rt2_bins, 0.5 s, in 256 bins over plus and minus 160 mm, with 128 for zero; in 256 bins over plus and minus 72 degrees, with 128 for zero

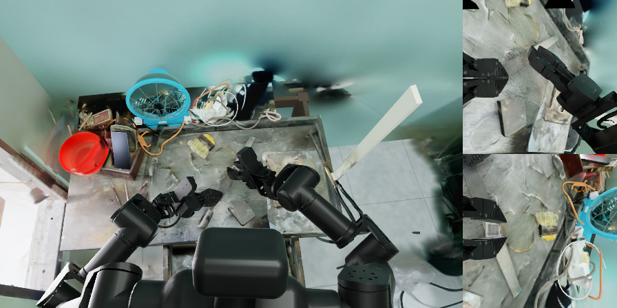R 501 20 31, 49 51 -71, 70 -72 -3, 27. L 389 73 35, 41 -65 -63, -85 -53 0, 0. Camera -21 -3 1192, 45 3 -89, 3 -100 -1

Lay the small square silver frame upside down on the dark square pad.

0 108 137 129 128 128 128 255 128 128 128 128 128 128 255
